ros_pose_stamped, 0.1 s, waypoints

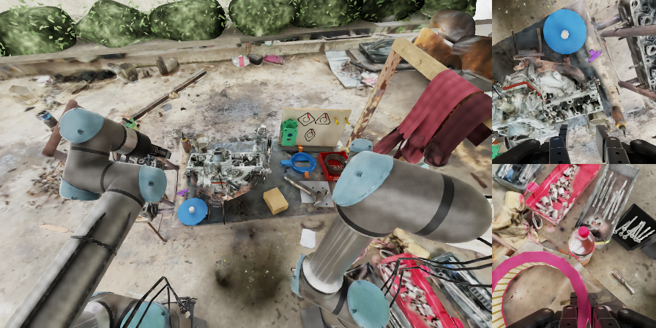R 415 -493 47, -20 -16 -97, -64 77 0, 14. L 479 285 377, 48 -23 -85, 42 91 0, 35. Camera -43 26 924, 63 -4 -77, -8 -100 -2
right_pose: {position: {x: 0.4146, y: -0.4929, z: 0.0466}, orientation: {x: 0.338, y: -0.932, z: 0.043, w: 0.122}}
right_gripper: {position: 0.0141}
left_pose: {position: {x: 0.4794, y: 0.2846, z: 0.3770}, orientation: {x: 0.209, y: 0.938, z: -0.061, w: 0.270}}
left_gripper: {position: 0.0347}

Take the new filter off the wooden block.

right_pose: {position: {x: 0.4146, y: -0.4929, z: 0.0393}, orientation: {x: 0.337, y: -0.932, z: 0.043, w: 0.122}}
right_gripper: {position: 0.0000}
left_pose: {position: {x: 0.4795, y: 0.2846, z: 0.3774}, orientation: {x: 0.208, y: 0.938, z: -0.060, w: 0.271}}
left_gripper: {position: 0.0344}
